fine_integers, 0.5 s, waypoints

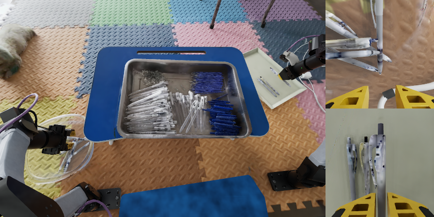R 481 -524 -152, 28 12 -95, 40 -92 0, 7. L 223 486 -150, 26 -22 -94, 93 -19 30, 23. Camera 20 170 474, 45 -8 -89, -9 -99 5
48063,-52423,-15244,-29842,-6206,-4596,702,22263,48613,-15018,21956,17400,1027,2302

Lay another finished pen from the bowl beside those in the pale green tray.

47904,-52161,-15108,-29692,-6260,-4531,0,22234,48595,-15049,21956,17400,1027,2266
